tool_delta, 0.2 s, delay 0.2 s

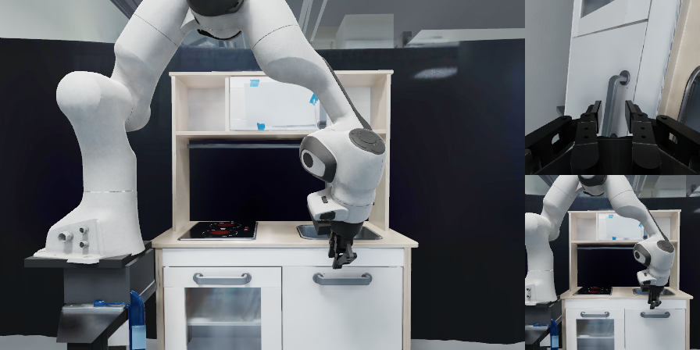R 176 225 808, -5 82 57, -14 -57 81, 28. Camera 437, 0 3 100, 100 0 0

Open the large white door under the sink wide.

R487493526495495512500
